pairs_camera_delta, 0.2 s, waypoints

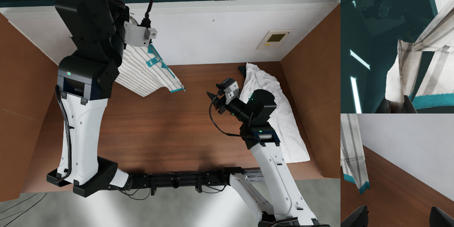R 179 -95 558, -56 -63 54, 77 -64 5, 49. L -144 -279 363, -9 -88 47, -35 47 81, 11. Camera 804, -1 -37 -93

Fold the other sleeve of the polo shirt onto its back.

R: position x=+0 y=+0 z=+0 rotation rx=+0.0 ry=+0.1 rz=+0.0 grip=+1 | L: grip=-11
